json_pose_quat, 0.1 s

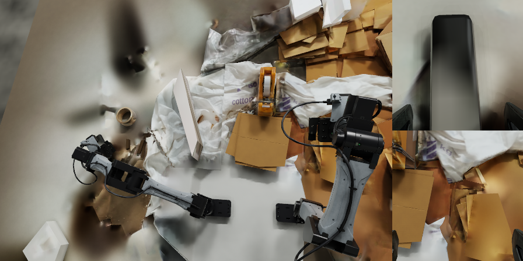R 267 -233 332, 47 1 -88, 0 -100 0, 98. L 249 753 17, 50 37 -78, 61 -79 2, 78. Camera 7 -14 1122, 29 24 -93, 7 -97 -23
{"right": {"position": [0.267, -0.233, 0.332], "rotation": [0.002, -0.971, -0.001, -0.240], "gripper": 0.098}, "left": {"position": [0.249, 0.753, 0.017], "rotation": [0.098, -0.892, -0.308, -0.316], "gripper": 0.078}}

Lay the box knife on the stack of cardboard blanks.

{"right": {"position": [0.268, -0.233, 0.332]}, "left": {"position": [0.255, 0.762, 0.010], "rotation": [0.107, -0.888, -0.318, -0.313]}}
